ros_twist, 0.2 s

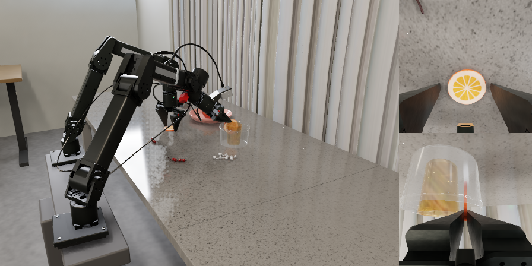R 536 16 79, 77 -13 -62, 16 99 0, 4. L 386 227 12, -1 0 -100, -22 97 1, 73. Camera -31 -1004 457, 38 86 -34, 91 -41 0

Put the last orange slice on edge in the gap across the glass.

right_twist: {linear: {x: 0.004, y: 0.001, z: -0.011}, angular: {x: 0.00, y: 0.00, z: 0.00}}
right_gripper: {position: 0.000}
left_twist: {linear: {x: 0.000, y: 0.000, z: 0.000}, angular: {x: 0.00, y: 0.00, z: 0.00}}
left_gripper: {position: 0.074}
